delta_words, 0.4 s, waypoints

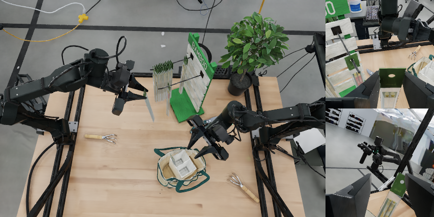R 106 737 176, -72 -5 -69, -62 -41 67, 36. L -62 667 360, 91 38 -13, -16 4 -99, 23. Camera 1032, 0 91 42, 100 0 0

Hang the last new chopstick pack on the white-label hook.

R left 13 down 49 away 18 tipnear 12 cw 11 tipright 21 open 1 L left 15 down 34 away 101 tipnear 3 ccw 29 tipleft 4 close 10
